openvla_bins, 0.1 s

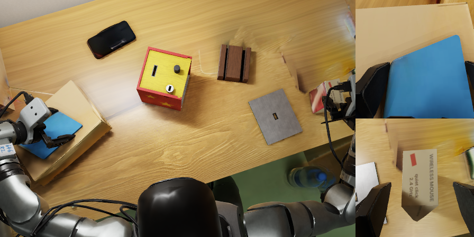R 398 -54 850, -7 -48 88, 99 -12 1, 63. L -295 14 876, 62 -18 77, 60 73 -32, 79. Camera 942, 0 -19 -98

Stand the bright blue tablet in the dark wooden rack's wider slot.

128 128 128 128 128 128 201 128 127 124 128 128 128 121
